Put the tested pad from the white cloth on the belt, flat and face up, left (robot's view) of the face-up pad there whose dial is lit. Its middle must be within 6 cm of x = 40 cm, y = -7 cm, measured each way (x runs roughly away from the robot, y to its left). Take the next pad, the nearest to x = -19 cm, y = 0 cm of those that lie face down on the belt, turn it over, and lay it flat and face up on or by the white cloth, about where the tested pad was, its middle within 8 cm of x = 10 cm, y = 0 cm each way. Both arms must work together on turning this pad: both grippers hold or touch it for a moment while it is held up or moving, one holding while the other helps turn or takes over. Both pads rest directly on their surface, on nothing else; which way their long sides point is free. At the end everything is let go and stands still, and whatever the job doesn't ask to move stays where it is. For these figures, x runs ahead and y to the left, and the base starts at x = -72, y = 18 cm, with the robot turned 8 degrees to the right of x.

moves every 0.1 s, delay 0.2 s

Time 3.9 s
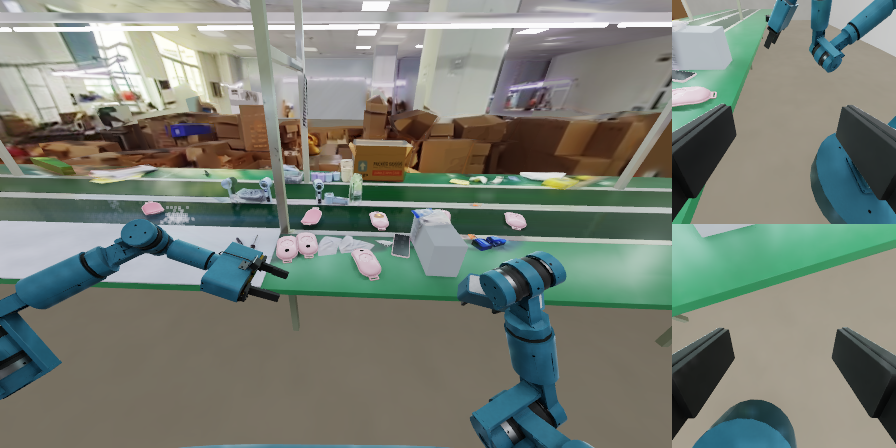C530 R600625357519585549594500465068e599631300 L470603351593535491490500400068e344588308 E500530

L498501502e491455505
L497501503e493453505
L496502504e496459503
L496502505e499469501
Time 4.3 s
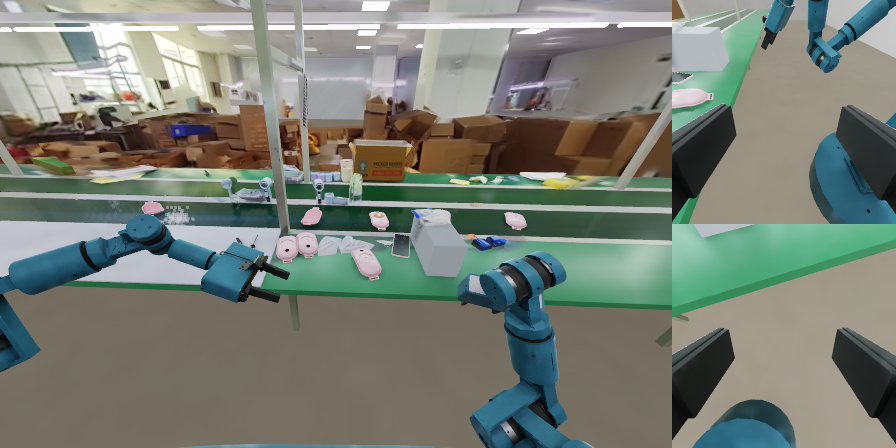C530 R600625357519585549594500465068e599631299 L470603350593535490489500401068e342577309 E500530

L497500503e500472501
L499501502e501475501
R501502499 L499504501e502480501
R500505499 L499506501e503485500
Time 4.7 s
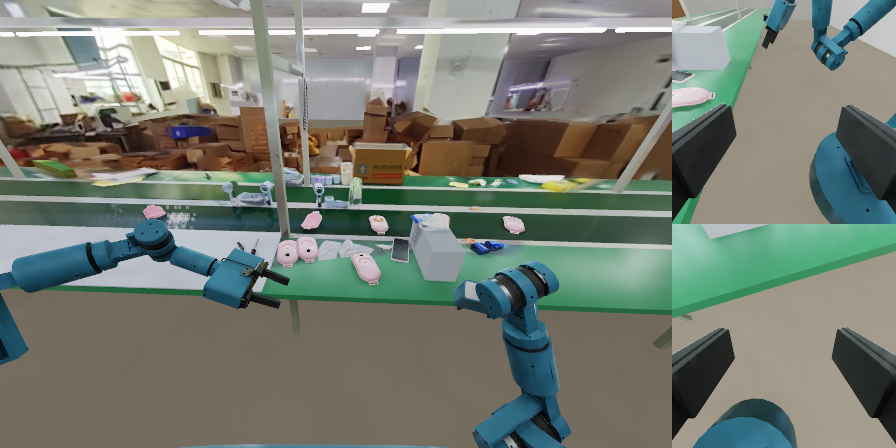C530 R599631357517585550594501466068e599635295 L470609351593536491490500401068e342576310 E500530

R500507499 L499507500e504488500
R500508499 L500508500e504491499
R500509499 L500509500e505492500
R500509499 L500509499e505493499
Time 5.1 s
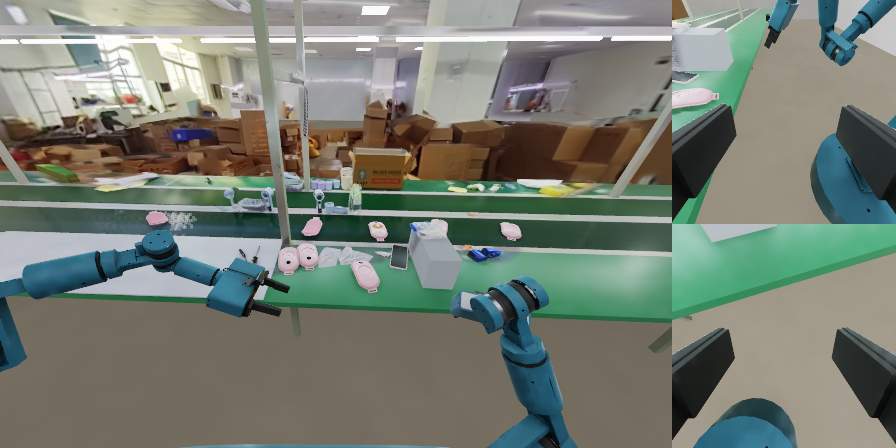C530 R599640357517585550594501466068e600641287 L469618352593536492491500400068e342579309 E500530

R500509499 L500509499e506493499
R500509499 L500509500e506494499
R500509499 L500510499e506494499
R500510500 L500510499e506495499
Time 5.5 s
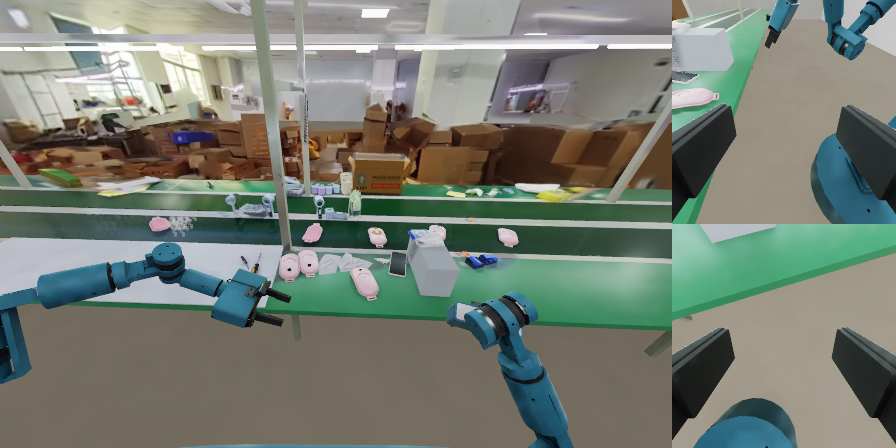C530 R599649357517585550594501466068e602646279 L469628352593536492491500400068e344584309 E500530

R500510499 L500509499e506495499
R500510500e504486475 L500510500e508494499
R500508499e504482476 L500508500e508491499
R500506499 L500507499e508491499
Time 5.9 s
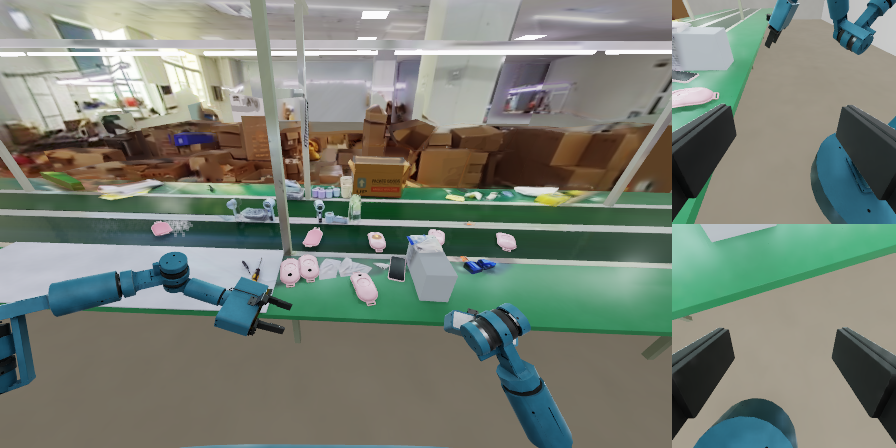C530 R599657357517585550594501466068e603649273 L469636352593536492491500400068e345589309 E500530

R500506499 L500506499e508492499
R500508499 L500507500e508493500
R500510501e504482479 L500510500e510493499
R500508499e504479479 L500508499e510490499
